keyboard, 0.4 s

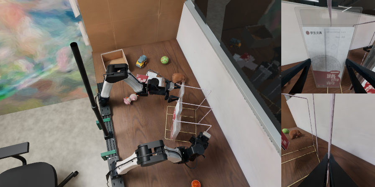R 384 1092 388, 60 16 78, 79 1 -61, 3. L 249 1038 645, 99 3 -11, -11 -1 -99, 82. Camera 1240, 0 85 52, 100 0 0

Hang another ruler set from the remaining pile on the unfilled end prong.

R> x3 L> a8 r1 z9
